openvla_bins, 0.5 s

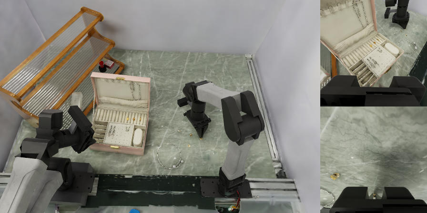R 182 131 989, 4 68 73, 91 -33 26, 5. L -256 125 829, 55 -7 83, 65 66 -37, 23. Camera 922, 4 -52 -85

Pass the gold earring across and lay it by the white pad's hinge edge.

129 117 108 128 126 129 0 139 127 129 129 138 132 77
